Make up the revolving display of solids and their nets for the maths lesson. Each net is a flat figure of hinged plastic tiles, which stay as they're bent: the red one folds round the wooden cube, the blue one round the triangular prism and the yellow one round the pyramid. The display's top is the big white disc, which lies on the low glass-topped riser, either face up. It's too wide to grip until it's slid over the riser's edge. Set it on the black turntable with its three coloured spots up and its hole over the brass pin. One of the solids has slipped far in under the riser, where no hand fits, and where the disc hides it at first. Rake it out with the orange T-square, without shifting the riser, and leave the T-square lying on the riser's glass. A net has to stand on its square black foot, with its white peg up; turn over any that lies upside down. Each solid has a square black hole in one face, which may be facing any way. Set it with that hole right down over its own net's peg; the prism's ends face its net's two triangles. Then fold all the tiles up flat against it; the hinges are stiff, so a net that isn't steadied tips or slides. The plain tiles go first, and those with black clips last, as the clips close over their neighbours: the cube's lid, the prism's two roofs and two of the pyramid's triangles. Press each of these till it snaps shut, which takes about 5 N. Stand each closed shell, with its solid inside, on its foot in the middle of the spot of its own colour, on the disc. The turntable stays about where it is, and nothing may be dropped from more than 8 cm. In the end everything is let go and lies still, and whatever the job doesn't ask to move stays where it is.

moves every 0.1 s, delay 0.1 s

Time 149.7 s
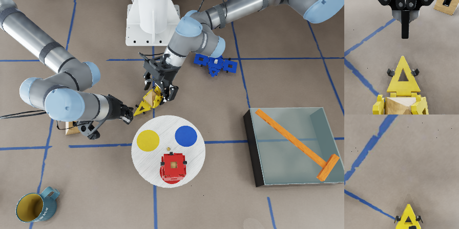C566 R470689335538584538430499571000 L490699353466587465430501572088

R494550492502499497500 L500486500517498484500
R500541499 L500489500509499492500
R503527503 L499493500505499497500
R503516502 L499495499
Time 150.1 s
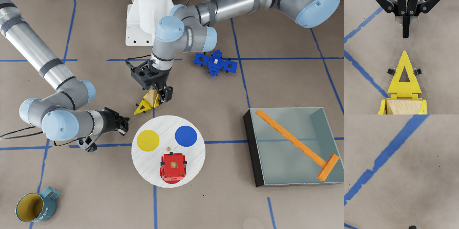C566 R467701331540582541429499571000 L490696353482597481429501571088

R503508501 L499496499
R503503501 L499498499
R503501500
R503500500
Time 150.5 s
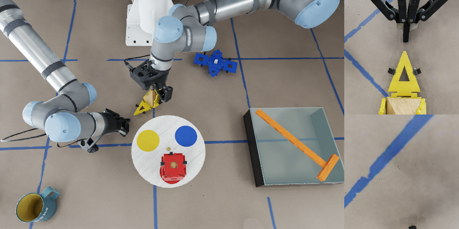C566 R467704331540582541429500571000 L490695353483597483429500570088

R503500500
R502500500
hold
hold
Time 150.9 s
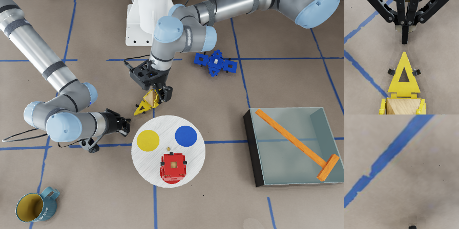C566 R468704332540582541429500570000 L490695353483597483429499570088

hold
R503500504 L501501500499500499460
R507500508 L501501501500500499460
R512500513 L501501501500500499460
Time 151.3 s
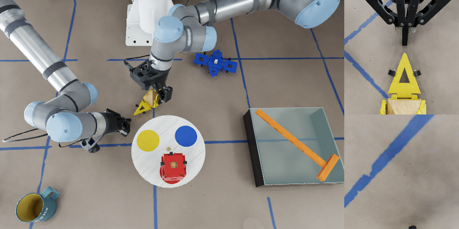C566 R468704332540582541429500570000 L490695353483597483429500570088

R516499517
R514491515 L500500501500501500460
R510482512 L499499501500501500460
R509475512 L500499501500501500460
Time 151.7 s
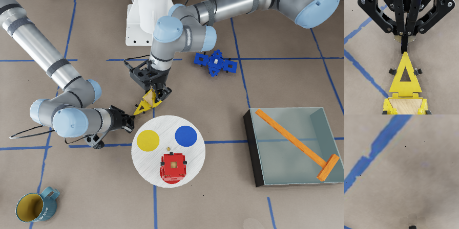C566 R472703335540582541429500570000 L490695353483597483429500570053

R510470513 L499499500500501500460
R513471516 L499499500500500500460
R515473519
R517476520
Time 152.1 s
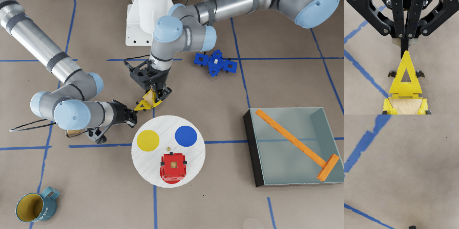C566 R475697338540582541429500570000 L490695353483597483429500571053

R518479521
R520484523
R522488525
R517492520
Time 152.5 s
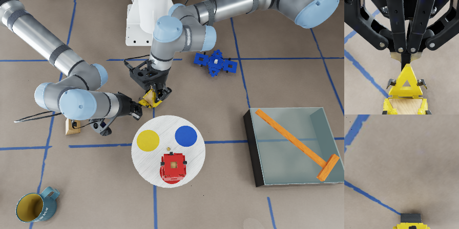C566 R480691343540582541429500570000 L490695353484597483429501570053

R511496515
R506498509
R502499505
R500500502
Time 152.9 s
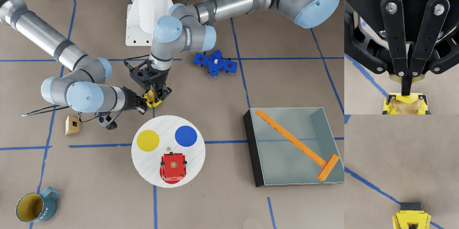C566 R483690347540582541429500570000 L490695353484597483429500570053

hold
hold
hold
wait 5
R500500500500500500540 L501500500500500500535
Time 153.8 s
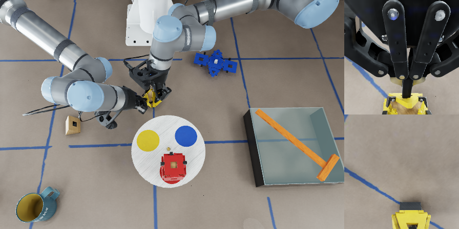C566 R483690347540582541429500570000 L490695353483597483429500570053

R500500500500500500540 L501500500500500500535
R496492498497496499540 L504482503500500500535
R493485496493492499540 L508465507500500500535
R494481500483477497540 L521457514500504498531
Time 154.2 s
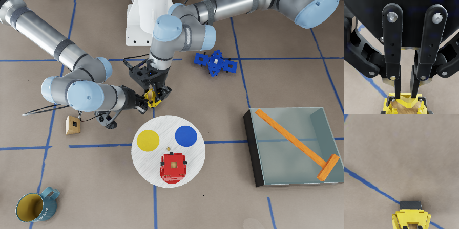C566 R483689347540582541428500570023 L489693354483597483429500570066

R496479505473464496540 L532453521500509497514
R499480511467452496540 L551461532500517494500
R502481517463443497540 L567470541501525492500
R503482520464438500534 L580478547501530490500
